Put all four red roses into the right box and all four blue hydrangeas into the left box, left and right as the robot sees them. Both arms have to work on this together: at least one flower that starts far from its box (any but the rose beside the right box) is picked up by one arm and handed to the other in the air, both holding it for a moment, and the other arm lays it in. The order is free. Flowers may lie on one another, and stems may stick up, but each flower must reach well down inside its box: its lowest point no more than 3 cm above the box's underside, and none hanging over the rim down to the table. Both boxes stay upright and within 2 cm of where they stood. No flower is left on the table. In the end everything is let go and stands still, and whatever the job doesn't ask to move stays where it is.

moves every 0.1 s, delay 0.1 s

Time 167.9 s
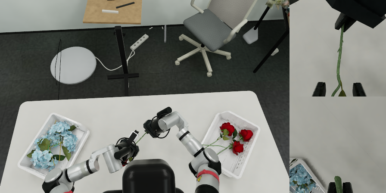C563 R502812347451587505566541437005e568751290 L483799323537582544581494442035e402755268

L498501500
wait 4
R501499500501499499496e501499500
R506499501503496498496e503498500
R513499501504492495496e506496501
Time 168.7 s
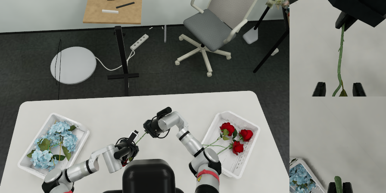C563 R502812347451587505567541438005e568751290 L483799323537582543581494442035e402755268

R521499500506488493496e509493502
R525497501508484492496e513491502
R531497500508481490496e515489502
R535495500508478489496e516488502
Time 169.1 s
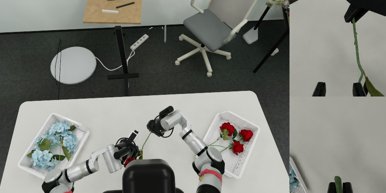C563 R511811347459591505582539458005e572748291 L483799323537582543581494442035e402755268

R539494499508476488496e517486501
R542493499508475487496e519485500
R544492498507474486496e519484500
R546491497506474486496e519483499
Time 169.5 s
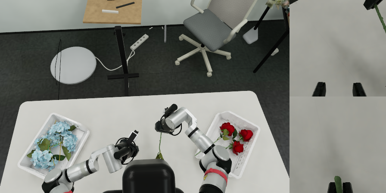C563 R526809347474596504596526497005e579742291 L483799323537582543581494442035e402755268

R546490497505474486496e519482499
R547489496503474485496e518482498
R545488495501475486496e516483498
R542487495500477487496e516483497
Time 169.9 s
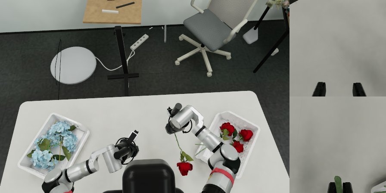C563 R545805346492600504593506537005e586736291 L483799323537582543581494442035e402755268

R539488494499478489496e515484496
R535488494499481490496e514486495
R531490493498484491496e512488496
R525492495498487493496e509490497
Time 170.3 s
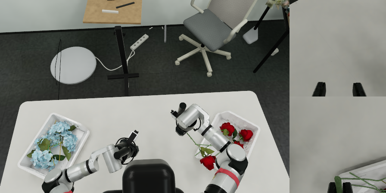C563 R561799344508600503574492567005e592730290 L483799323537582543581494442035e402755268

R519494496498491495496e506492497
R511496497499495497496e504495498
R504498498e502498499
hold
